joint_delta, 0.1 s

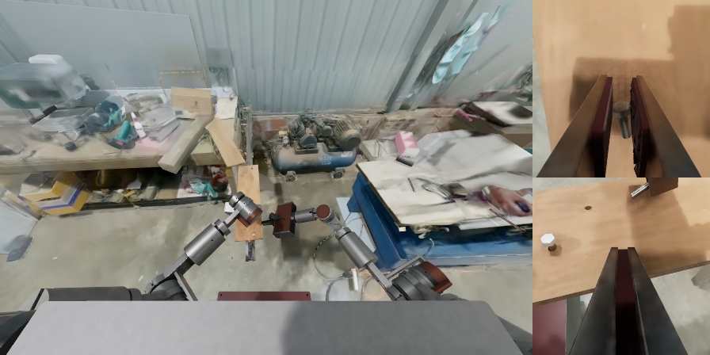R joints 125 -85 -122 -51 75 59 -78, 483 0 836, 14 79 -59, 98 -18 0, 0. L joints -102 -112 131 -75 21 83 -39, 531 92 833, 34 -2 -94, -8 -100 -1, 9. Torso joints 169. Base. Camera 64 2 1640, 67 -1 -75, 0 -100 1

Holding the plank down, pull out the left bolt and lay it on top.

L393479457632394536515491 B500500500
